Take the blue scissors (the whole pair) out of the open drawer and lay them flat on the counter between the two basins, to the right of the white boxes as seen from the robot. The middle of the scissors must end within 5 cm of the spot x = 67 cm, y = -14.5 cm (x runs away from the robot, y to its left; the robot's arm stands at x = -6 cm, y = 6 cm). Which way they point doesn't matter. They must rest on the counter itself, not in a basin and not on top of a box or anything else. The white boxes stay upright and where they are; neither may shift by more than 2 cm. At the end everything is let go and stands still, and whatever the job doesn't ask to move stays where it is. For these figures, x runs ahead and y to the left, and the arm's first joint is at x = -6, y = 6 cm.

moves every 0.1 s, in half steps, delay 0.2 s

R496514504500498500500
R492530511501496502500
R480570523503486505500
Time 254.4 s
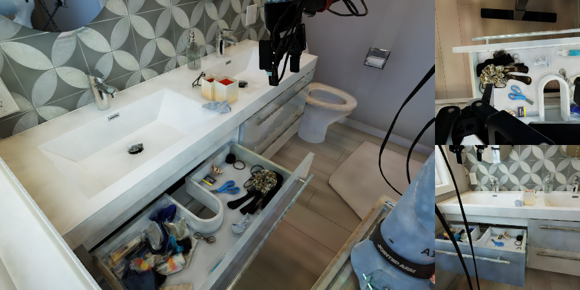C540 R539569382519598489430506428084e610499306

R471606537506478508500
R466640544507468510500
R464658549508462512500
R465664551507456514500
R467666550507452514500
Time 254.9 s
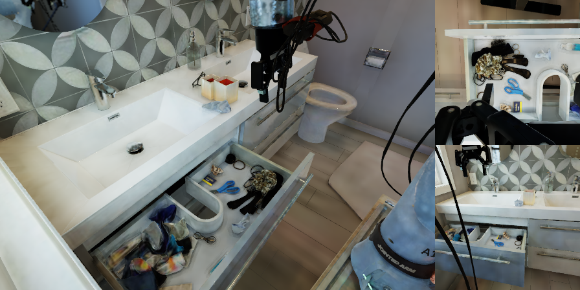C540 R534585387516599493437505422084e608499309

R467664550508448516500
R467662550507446519500
R468662547505446520500
R468662547505446520500
R466664544503446519500
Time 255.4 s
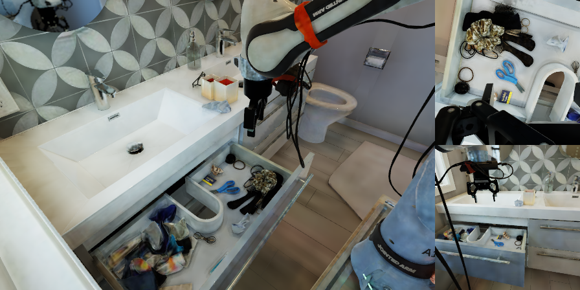C540 R527616396506600501463503407084e599498319

R463668541499448521500
R461670542499450521500
R463672546498452519500
R466676548499454516500
R463678552499456516500
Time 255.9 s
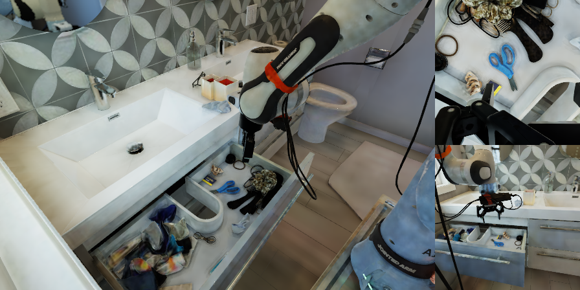C540 R522647402492600501494500400084e583504337

R461674551498466514500
R462668548499474512500
R463644543500484509500
R465622538500492509500
R468586530502496508500
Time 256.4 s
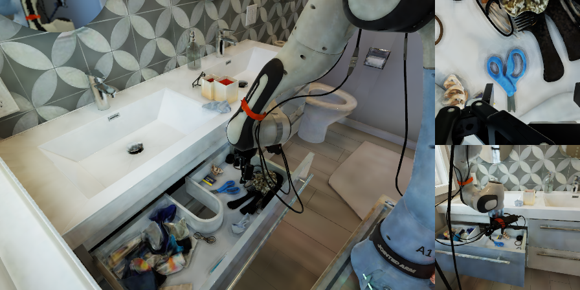C540 R519678406486599496517499402084e569519360

R473558527503498505500
R479530524503498505500
R481512521503498505500
R485502519504498504500
R488498517
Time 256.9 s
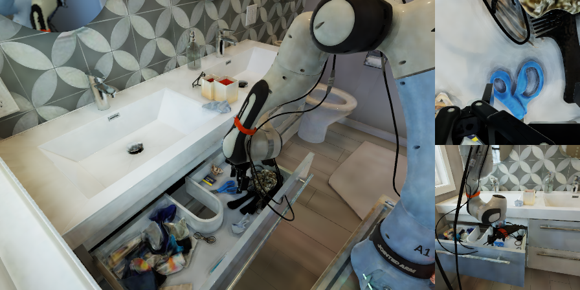C540 R516693409485599495519498402084e564532371

R489498514
R491498513
R491498513
R491498513
R491498513
R491498513
R492500511
R495500507
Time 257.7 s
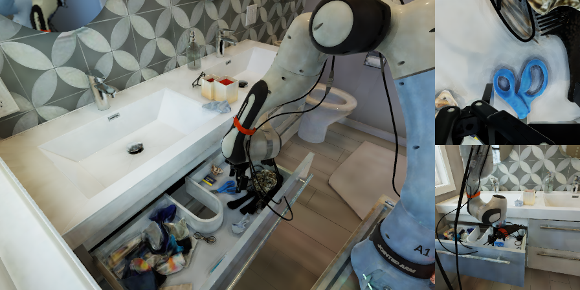C540 R516693410484599496520499402084e564533372

R497502504
hold
hold
R500506504
R502512508498498501500
R503516514
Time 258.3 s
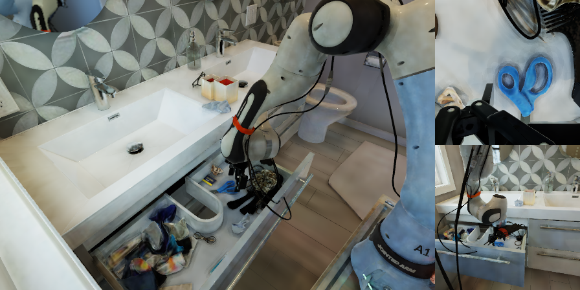C540 R515693411483599497520500402084e564533372

R502518517
R500522513
R498524505
R496526502
R497526499
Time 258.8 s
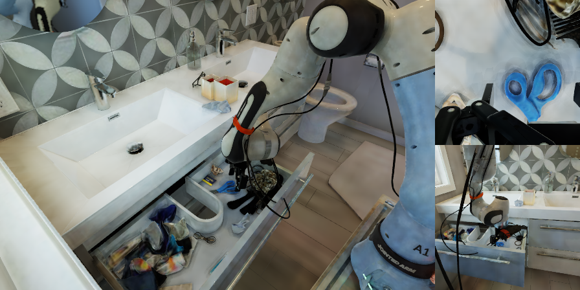C540 R515696413483598497521500402084e564535374

R500522500
R502518499
R500512500
R500506500
R498502501501498502460
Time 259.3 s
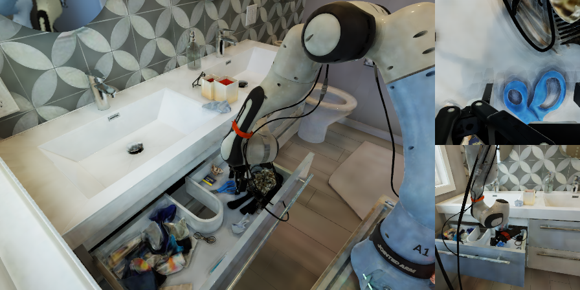C540 R515700412483598496521499402084e563539376

R499500503501498502460
R501498502500498500460
R503500501500498500460
R503500496499498498460
R501502493499498498460
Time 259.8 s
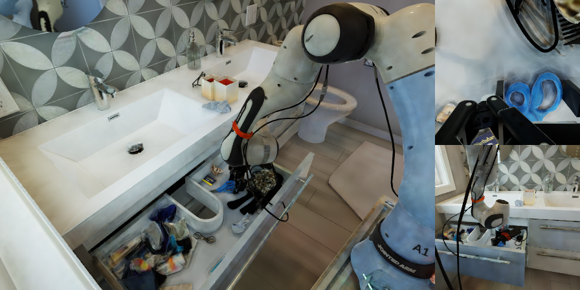C540 R515700413482598497521500402061e564539377

R501502493499498498460
R501502493499498498460
R501502493
R501502493
R501502493
R501502493
R506482490
R510462488
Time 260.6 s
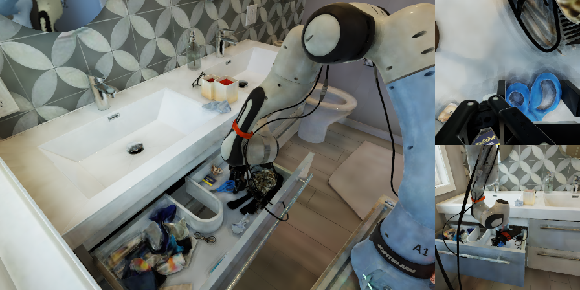C540 R515700413482598497521500402060e564539376

R520422486
R532382484
R532392484
R531414482
R529446481
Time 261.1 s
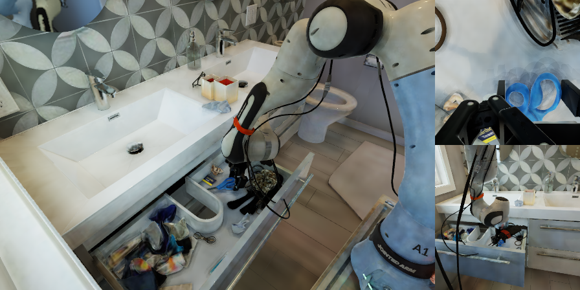C540 R515694414482598497522502402060e565535374

R523468479
R518480482
R515482486
R514480488
R512480489
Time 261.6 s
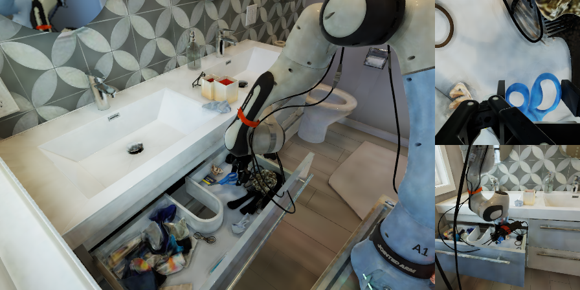C540 R517688413482598497522502403060e568529371

R512480489
R513478491
R513478491
R512480492
R510482493
R507484492
R507484492
R515470495
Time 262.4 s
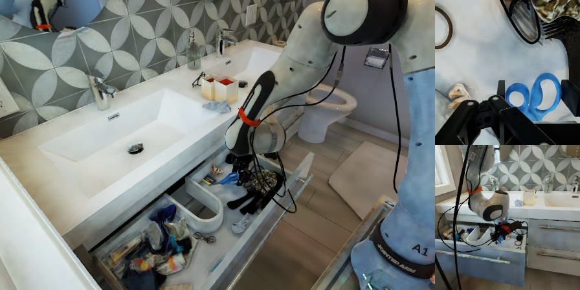C540 R518687412482598497523501403060e569527370

R523454497497506499490
R547416508497512499490
R567382518497516499490
R588352532497522499490
R603336540497528499490
R614334548497534499490
R615338552497538499490
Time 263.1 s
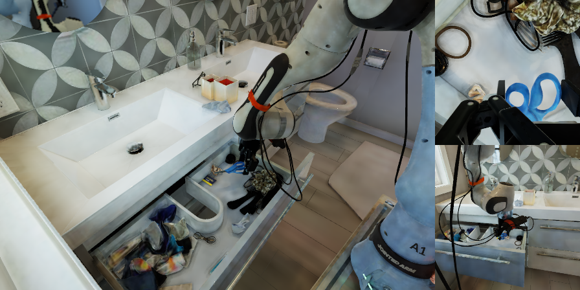C540 R526674418482598498516501401060e576519364

R613348560499542498490
R607356567499544498490
R599368578496550497490
R592374590496552497490
R577382609497558499490
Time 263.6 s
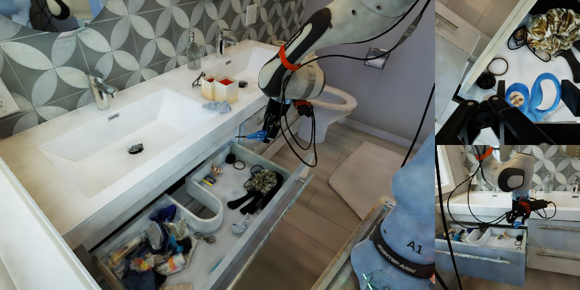C540 R546647433482598503492501400060e589506350

R566390623497560499490
R542404638497564499490
R523416648496566500490
R478446657496558500490
R442476661495550498490
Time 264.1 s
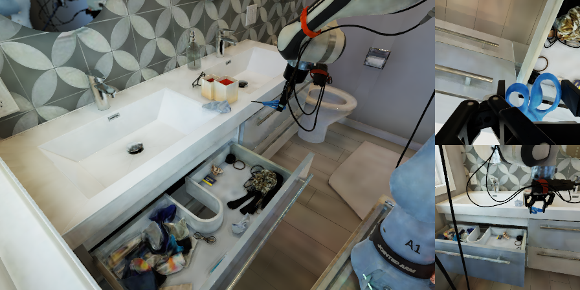C540 R560625453484598509457501410060e593504347

R409514644495532498490
R391542626496520496490
R395560598496510496490
R406566576496506497490
R430562557496504497490
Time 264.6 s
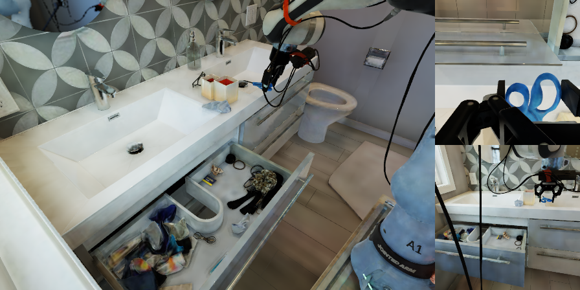C540 R549621476485598512437500422060e588512360

R451556545
R471540535
R483528529
R489514523
R492504520
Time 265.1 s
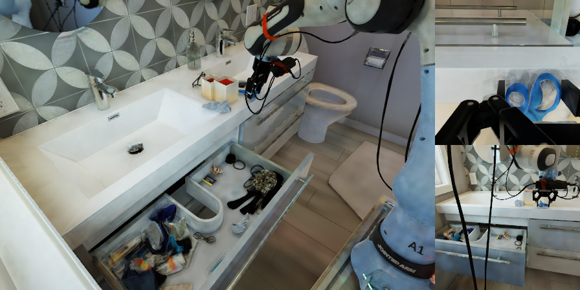C540 R538633483486598510437499423060e581522371

R493498517
R494496514
R495498512
R496502506
hold
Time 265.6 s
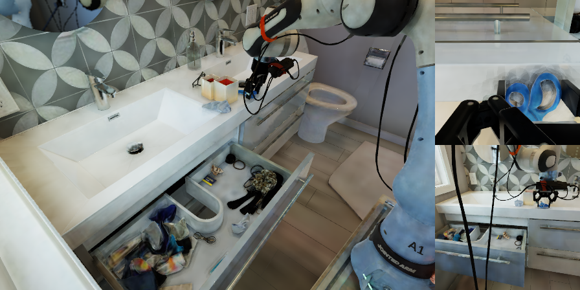C540 R537633485486598511436500423060e581524372

hold
hold
hold
hold
hold
hold
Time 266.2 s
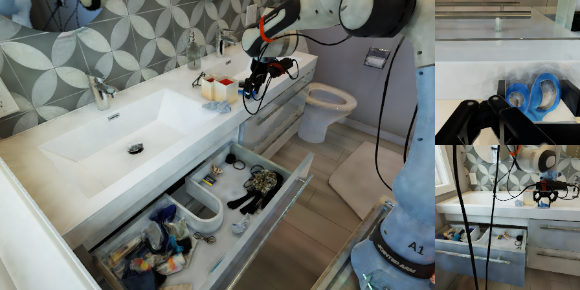C540 R536634485486598511435500424060e580525373

hold
hold
hold
R504500498500500500518
R502500499500500500518
R502500499500500500518
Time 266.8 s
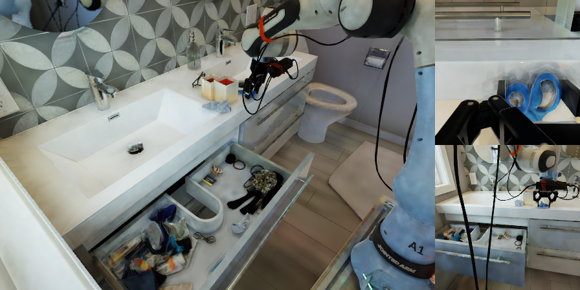C540 R536634485487598511435500424060e580525373

R501500497500500500512
hold
hold
hold
hold
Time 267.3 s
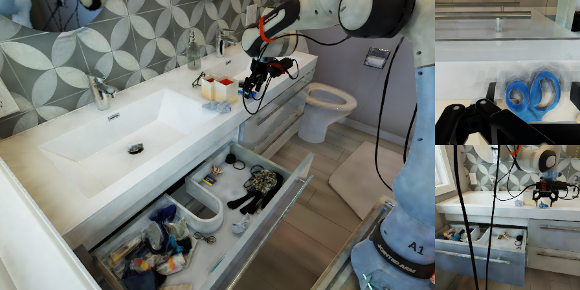C540 R536634485487599511435500424078e580524373

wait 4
R503474496
R505450493
R512406487
R520368481
R525360474
R528366470
R521412474
R514456479
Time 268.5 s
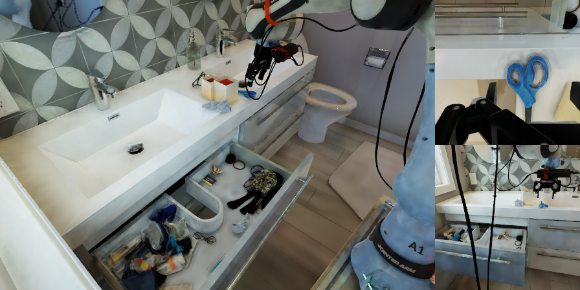C540 R539617484487598511435500424078e582519368

R508488485
R507504487
R505506488
R504502491
R504500491
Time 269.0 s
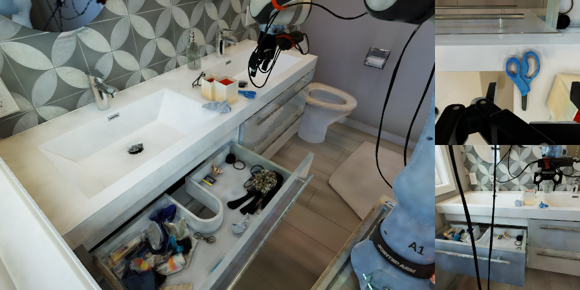C540 R540609483487598511435500424078e584516364

R503498492
R504498494
R504498494
R504498494
R504496494
R504496494
R502496495
R502496495
R502496495
R502496495
R502496495
R502496495
R501496497
hold
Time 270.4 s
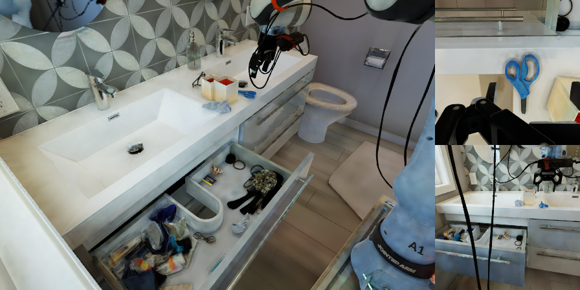C540 R541609482487599510435500424078e584515364

hold
hold
hold
hold
hold
hold
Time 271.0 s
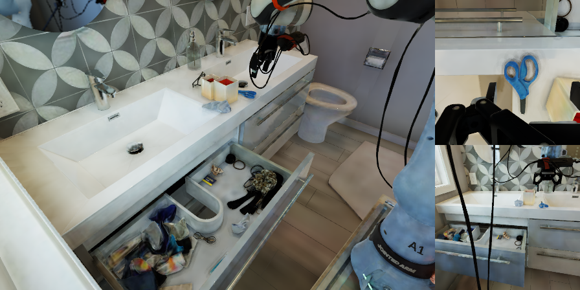C540 R541609481487599510435500424078e585515363

hold
hold
hold
hold
hold
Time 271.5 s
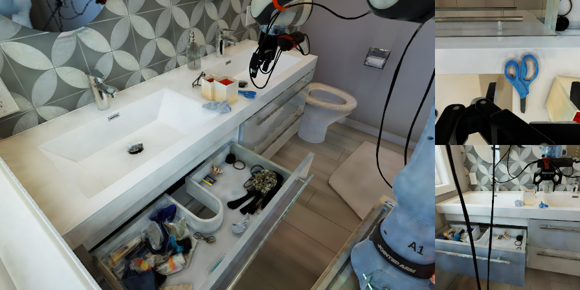C540 R541609481487599511435500424078e585515363

hold
hold
hold
hold
hold
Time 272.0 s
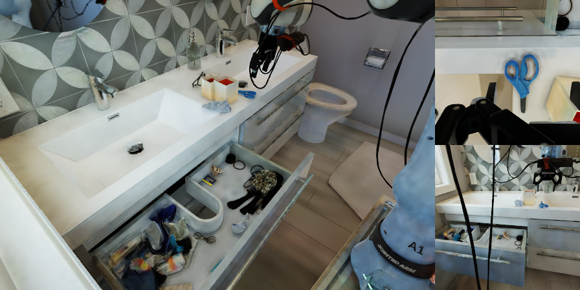C540 R541609482487599511435500424078e585515363

done
